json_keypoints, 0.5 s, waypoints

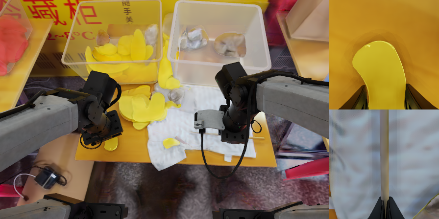R 239 -155 19, -2 -1 -100, 100 -6 -2, 5. L 231 199 15, 14 7 -99, 42 -91 -1, 38. Camera 48 9 551, 45 3 -89, 4 -100 -2
{"right": {"points": [240.7, -153.6, 139.0, 225.8, -154.3, 19.3, 251.2, -155.9, 18.8]}, "left": {"points": [214.8, 190.3, 133.6, 243.3, 172.9, 14.8, 219.2, 225.5, 15.4]}}

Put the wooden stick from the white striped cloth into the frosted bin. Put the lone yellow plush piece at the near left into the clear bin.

{"right": {"points": [347.2, -148.4, 298.0, 361.0, -139.4, 178.7, 380.0, -144.4, 182.2]}, "left": {"points": [329.8, 188.8, 303.7, 374.2, 170.8, 190.4, 352.0, 219.7, 186.7]}}
